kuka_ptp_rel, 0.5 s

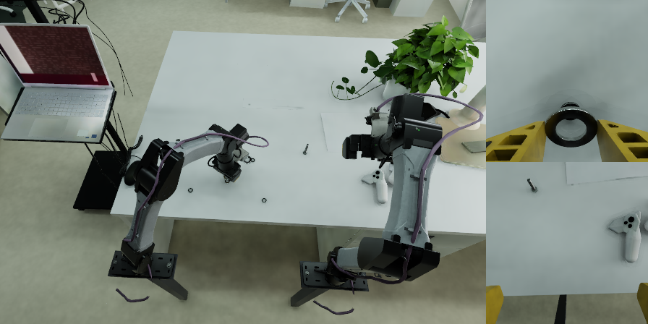R joints -12 77 97 -82 -5 -10, 279 -354 315, 47 -1 -88, -1 -100 1, 94. L joints -36 124 94 -57 0 0, 340 58 43, 5 -4 -100, -59 -80 0, 36. Camera -186 -18 935, 55 2 -83, 5 -100 1

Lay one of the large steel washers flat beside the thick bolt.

L: PTP_REL {A1 1.34, A2 1.00, A3 1.40, A4 -0.69, A5 -0.37, A6 -0.02}
L: GRIP(29.8)
